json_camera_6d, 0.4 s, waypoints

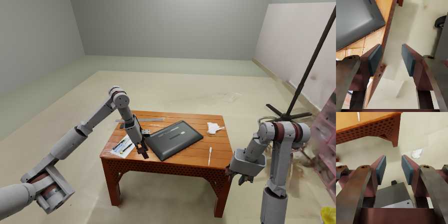R 260 263 617, 7 68 73, 94 19 -27, 29. L -101 183 724, 24 79 57, 16 55 -82, 36. Base. Camera 655, 1 -83 -55
{"right": {"position": [0.260, 0.263, 0.617], "rotation": [0.325, -0.705, 0.630, 0.943, 0.193, -0.270], "gripper": 0.029}, "left": {"position": [-0.101, 0.183, 0.724], "rotation": [0.957, -0.291, -0.004, 0.163, 0.546, -0.822], "gripper": 0.036}, "base": [0.000, 0.000, 0.000]}

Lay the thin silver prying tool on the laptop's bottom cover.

{"right": {"position": [0.260, 0.263, 0.617], "rotation": [0.326, -0.705, 0.630, 0.943, 0.194, -0.271], "gripper": 0.029}, "left": {"position": [-0.101, 0.183, 0.724], "rotation": [0.957, -0.291, -0.004, 0.162, 0.546, -0.822], "gripper": 0.036}, "base": [0.020, 0.002, 0.004]}
